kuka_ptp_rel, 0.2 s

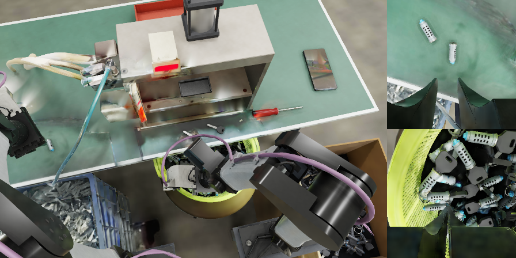R joints 36 100 26 -2 -10 -45, 185 -50 -71, 10 29 -95, 99 -14 6, 0. L joints 29 104 74 -33 3 8, 355 382 78, 41 17 -89, 34 -94 -2, 26. Camera 58 26 729, 36 -8 -93, -22 -98 0

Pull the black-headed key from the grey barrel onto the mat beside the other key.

R: PTP_REL {A1 0.24, A2 0.15, A3 0.18, A4 -0.04, A5 0.00, A6 -0.06}
L: GRIP(25.9)
